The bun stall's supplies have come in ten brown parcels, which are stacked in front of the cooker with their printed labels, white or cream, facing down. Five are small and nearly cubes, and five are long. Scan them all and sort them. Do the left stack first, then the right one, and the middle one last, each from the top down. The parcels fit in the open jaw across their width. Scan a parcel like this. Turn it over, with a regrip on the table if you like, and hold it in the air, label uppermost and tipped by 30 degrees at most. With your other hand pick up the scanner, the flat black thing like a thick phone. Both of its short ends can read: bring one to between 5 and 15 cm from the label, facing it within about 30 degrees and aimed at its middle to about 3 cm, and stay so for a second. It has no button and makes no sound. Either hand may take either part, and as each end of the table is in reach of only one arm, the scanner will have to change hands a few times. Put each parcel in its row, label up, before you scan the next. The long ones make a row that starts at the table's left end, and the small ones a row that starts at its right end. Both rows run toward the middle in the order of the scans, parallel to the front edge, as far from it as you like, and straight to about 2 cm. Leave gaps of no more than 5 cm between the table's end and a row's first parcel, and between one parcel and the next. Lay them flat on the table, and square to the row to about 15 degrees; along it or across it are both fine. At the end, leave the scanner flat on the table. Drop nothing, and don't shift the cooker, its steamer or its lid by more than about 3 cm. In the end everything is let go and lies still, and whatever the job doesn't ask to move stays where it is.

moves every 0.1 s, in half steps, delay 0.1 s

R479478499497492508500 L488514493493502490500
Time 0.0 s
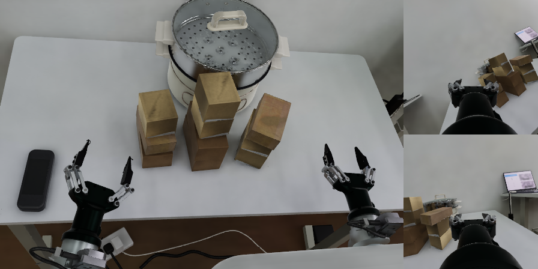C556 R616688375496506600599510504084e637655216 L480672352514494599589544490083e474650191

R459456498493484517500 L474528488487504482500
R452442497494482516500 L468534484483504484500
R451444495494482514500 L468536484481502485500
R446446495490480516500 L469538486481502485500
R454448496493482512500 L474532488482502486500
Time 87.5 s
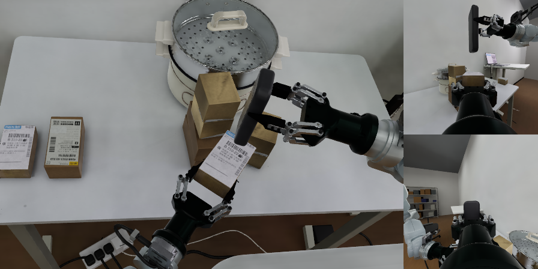C556 R538620349403499526526500597062e683614277 L537674345553502585585500447070e431643228

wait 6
L473516504497494499490
L448532507496486500490
L432548511493482503490
L453534505495488503490
L453532507495488503490
L443538510493486503490
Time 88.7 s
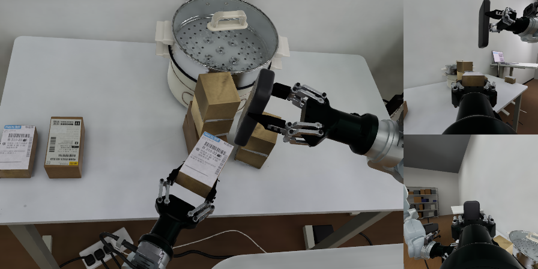C556 R538620349403499526526500597062e683614277 L527680346544505590590498456070e430641226

L433546513493482503490
L453530509495488503490
L456530515495488503490
L444534523495484503490
L434542525493482503490
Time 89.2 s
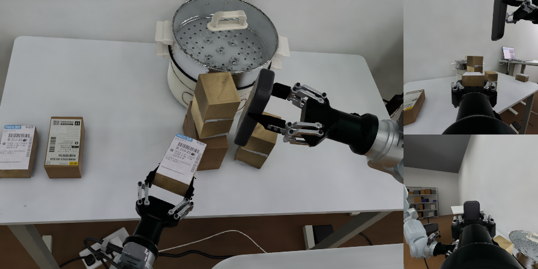C556 R538620349403499526526500597062e683614277 L514688350533510594594498467070e430640225

L459528516495488503490
L459524522496488502490
L450530531494484501490
L437534539493482503490
L459520526496488502490
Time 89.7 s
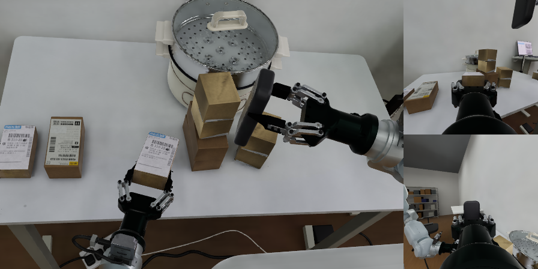C556 R538620349403499526526500597062e683614277 L502696356520516597598497480070e432643225

L461520530496488502490
L455528540495484503490
L442528550495482504490
L461520534496488502490
L458520533496488502490
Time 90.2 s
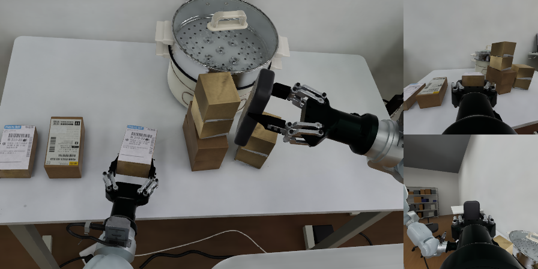C556 R538620349403499526526500597062e683614277 L491702364508520598600498492070e435647228

L451526541495484503490
L442528550495482503490
L461518534496488502490e507514523
L462526532496488502490
L459540535495488503490
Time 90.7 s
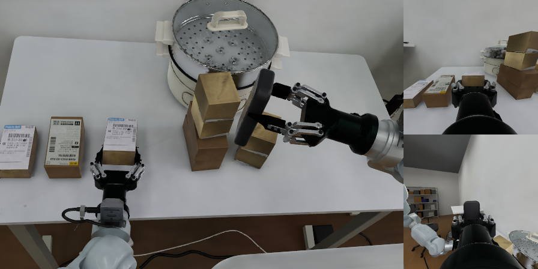C556 R538620349403499526526500597062e683614277 L481707373496523597600499504070e438652232

L463536529495488503490
L477538513498494501514
L492546502
L496540495
L497532495498500501492
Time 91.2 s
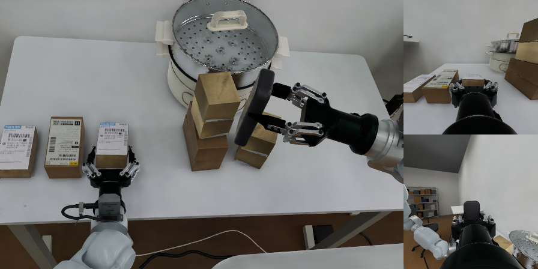C556 R538620349403499526526500597062e683614277 L476716377491525596600499510081e442657236

L499528494498500501489
L499532489498500501492
L500524491
L499530489
L501532488
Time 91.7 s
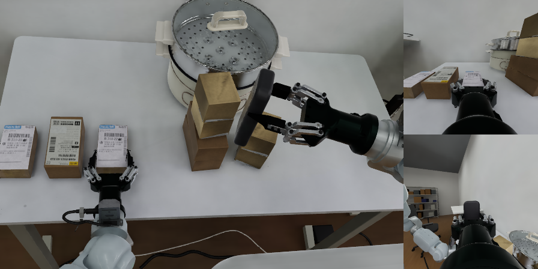C556 R538620349403499526526500597062e683614277 L476720377491524597600499510074e444658236

L500534487
L502536486
L501538484495500503500
L501538484495500503500
L502534486494500501500
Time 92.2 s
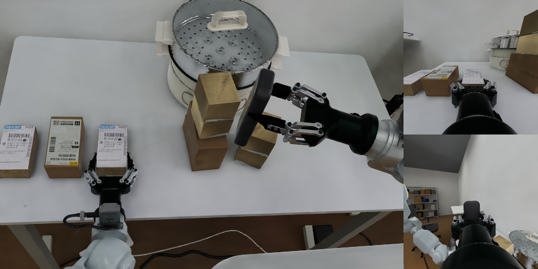C556 R538620349403499526526500597062e683614277 L476722376491523597600499510074e445659236

L500528487494500501500
L501524488494500501500
L502520490
L502518490
L502516490
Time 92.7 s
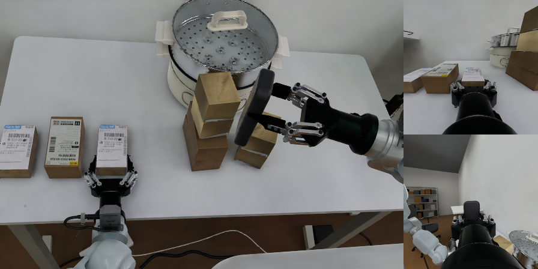C556 R538620349403499526526500597062e683614277 L476724376490524597600500510074e446659236

L501514493
L499510494
L500506496
L499504498
hold
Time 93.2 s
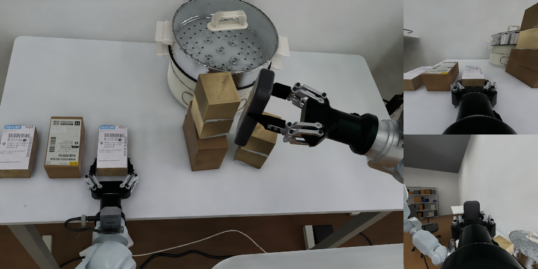C556 R538620349403499526526500597062e683614277 L476726375490526596600500510074e446659236

hold
hold
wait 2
R473508513500488500490 L500498500500500500510
R447516524500478500490 L500498500500500500510
R443504534500482504490 L499496503502500499508
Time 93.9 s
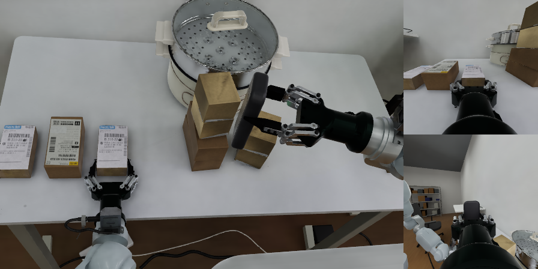C556 R536622348402501522522500598062e682617278 L476727374490526596599500510075e446659236

R455504522501484506490 L500470487
R465516515502486504490 L502446468
R477520513501492502490 L506450471
R480518510501492502490 L507446474
R480520510500490500490 L505436473
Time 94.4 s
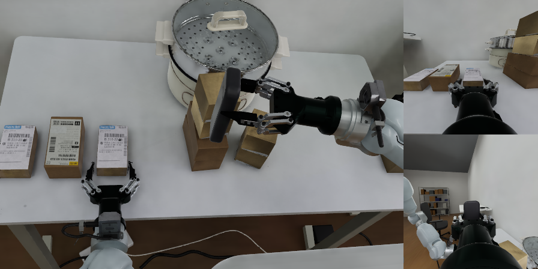C556 R527627353400499508508500600062e671632290 L477720369490526596599500510083e441654231

R479524512500490500490 L504426471
R481520511501492502490 L509422478502506499500
R484518508499492503490e474526515 L511422481504510498500
R489512505 L510436488504508498500
R488514508500496500490 L518448500503518496500
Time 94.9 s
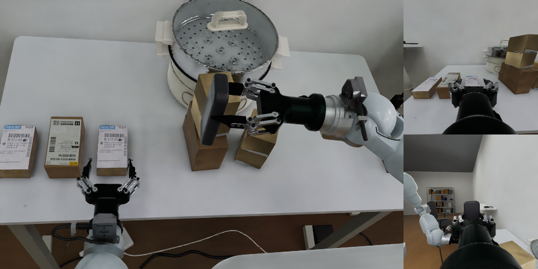C556 R523632355400499500500500600062e666637295 L478703363494526596600500506083e432644227

R487520506500492500490 L524446513505528496500
R486522507500492500490 L518442524508534498500
R484522508500492500490 L525446528509538496500
R485522505501492502490 L520448528509536496500
R486522507501492502490 L518450527508536498500
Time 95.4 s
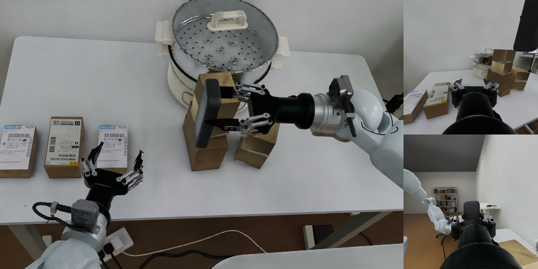C556 R521638356400499493493500600062e661640298 L485692366523522595597495477083e423632230

R489512505 L519450526508536498500
R494502505 L516450523508536498500
R496498502 L519452517507536497500
L518452514507536497500
L517452507507536497500
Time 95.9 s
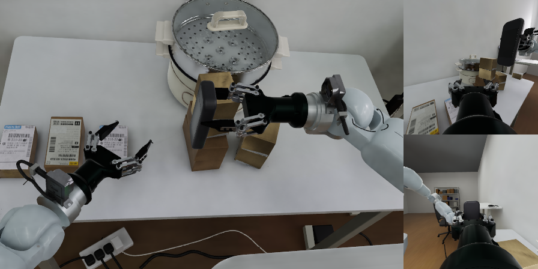C556 R519640357400499490490500600062e659641301 L493681369555516582583493445083e417624237

L516452506508534498500
L518454500508534498500
L520454495509536496500
L522454490508536494500
L523456487507536497500
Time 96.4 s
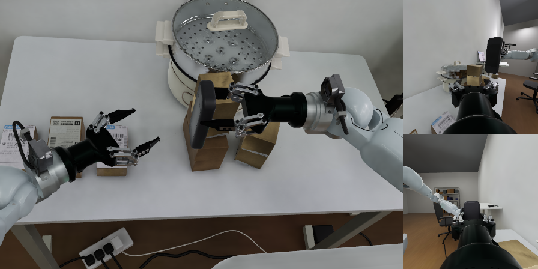C556 R519640357400499490490500600062e658641301 L499670366580509559559494420083e417625243

L523456482507536497500
L524456482506534495500
L514474491505520497500
L513476494505518497500
L517474485504522498500
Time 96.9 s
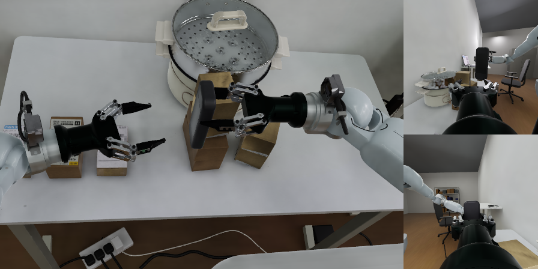C556 R519640357400499490490500600062e658641301 L505661361594504534535497406083e418629251

L515470490505522497500
L507482497504512498500
L508486498504508498500
L509486491502512499500
L510484493501512497500
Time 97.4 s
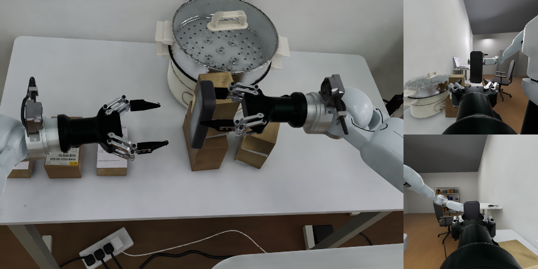C556 R519640357400499490490500600062e658641301 L508657358598502521521498402083e420631256

L507486497504510498500
L509488496504510498500
L509486496504510498500e500494522
L508488494502510499500e497490521
L503494496
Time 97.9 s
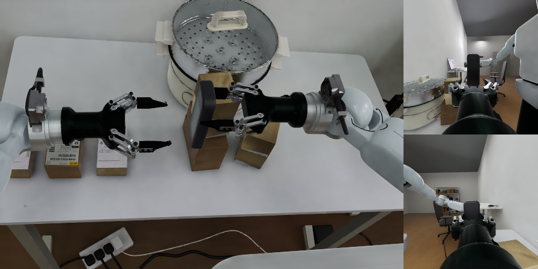C556 R519640357400499490490500600062e658641301 L510654356599500511511500401083e421632261

hold
hold
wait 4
L525500501
L544502503
L551500500
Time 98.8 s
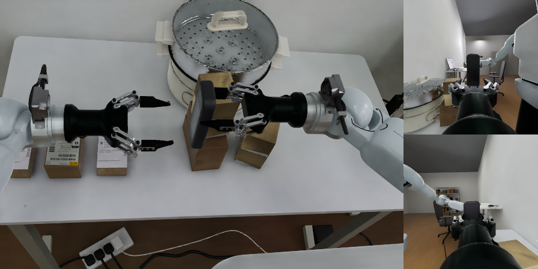C556 R519640357400499490490500600062e658641301 L512654356600501510510500400083e421632262

L538500500
L530498501
L525498501
L522498500
L519500502e499494507
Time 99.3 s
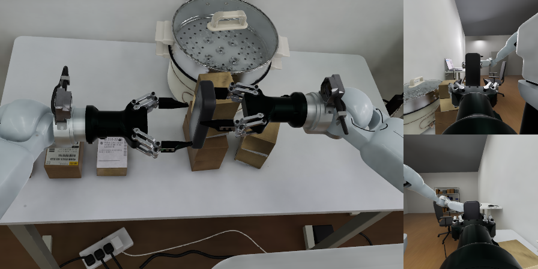C556 R519640357400499490490500600062e658641301 L520654357600500510510500400083e423634264

L519500502e497494508
L516500501
L513500500
L513498500
L509498500500500500460
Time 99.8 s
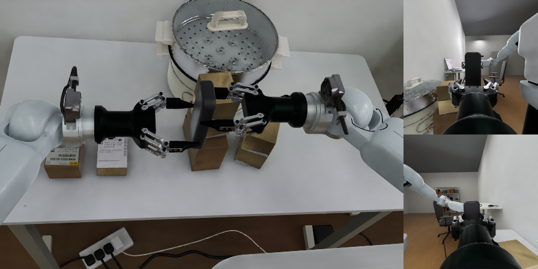C556 R519640357400499490490500600062e658641301 L524654357600500509509500400083e423634265

L504500500500500500460
L503500501500500500460
L503500501500500500460
L503500501500500500460
L503500501500500500460
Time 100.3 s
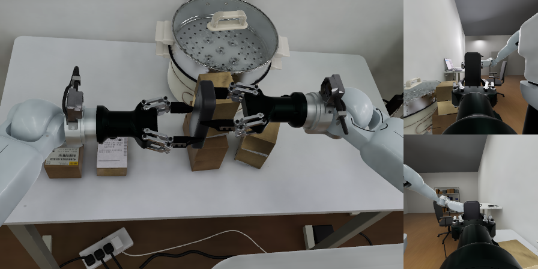C556 R519640357400499490490500600062e658641301 L525654357600500509509500400062e423634266

hold
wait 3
R500500500500500500522
R500500500500500500522
R499500498500500500519
R500500500499500498506 L498496501
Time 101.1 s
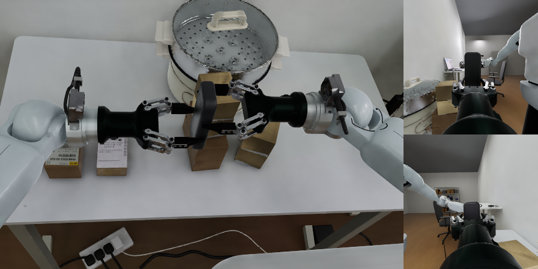C556 R519640357400499490490499600080e658641301 L525654357600501509509499400062e423634266

L498496501
L498496501
hold
R531504505500504500500
R561506511498506501500
R558510510499506498500
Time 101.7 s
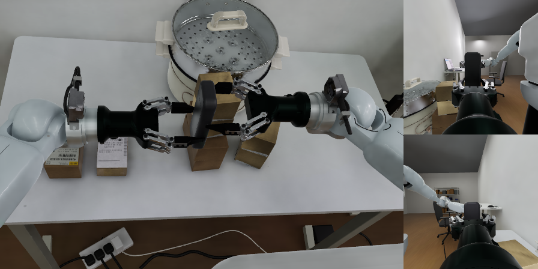C556 R522639357400498491491500600082e660640299 L525654357600500509509500400062e423634266

R553516517498514496500
R555514522496522497500
R555522527496532495500
R549526527496536495500e541482433
R546528522496536495500e535484434
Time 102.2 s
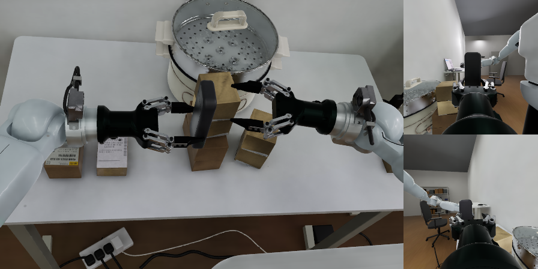C556 R535641364401499511511501599082e670635289 L525654357600500509509500400062e423634266

R544528523496538495500
R544528521494536496500
R541528520494536496500
R540530523496538495500
R537530517496536495500
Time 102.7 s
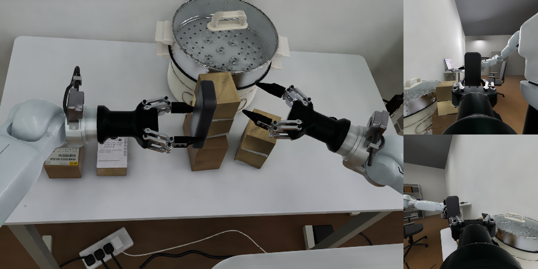C556 R546646373411503545545504589082e676630277 L525654357600500509509500400062e423634266

R535532517494536496500
R532530516494536496500
R528532516495536498500
R525534515495536498500e479542470
R519538511495536498500e470556470
